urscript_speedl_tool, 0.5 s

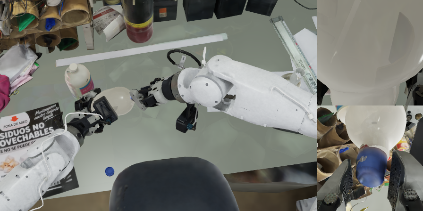R -49 931 420, -68 71 18, -53 -30 -79, 34. L -164 1059 452, 44 42 80, 52 61 -60, 77. Camera 1230, 0 92 39, 100 0 0

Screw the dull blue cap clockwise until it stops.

speedl(in_tool([0.000, 0.001, 0.000, 0.01, 0.00, 1.67]), a=5) # right
rq_move(195) # right
speedl(in_tool([-0.001, 0.000, 0.000, 0.00, 0.00, 0.00]), a=5) # left
rq_move(177) # left
